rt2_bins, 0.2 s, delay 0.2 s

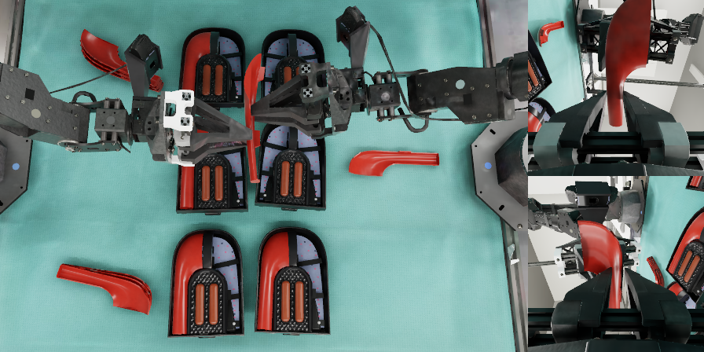R 31 -10 212, -5 98 -18, 0 -18 -98, 13. L -5 11 219, 0 -99 -11, 4 -11 99, 19. Camera -192 -10 791, 23 -1 -97, 1 -100 1

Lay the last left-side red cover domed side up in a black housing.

0 131 121 129 126 125 127 195 128 128 126 128 128 128 255
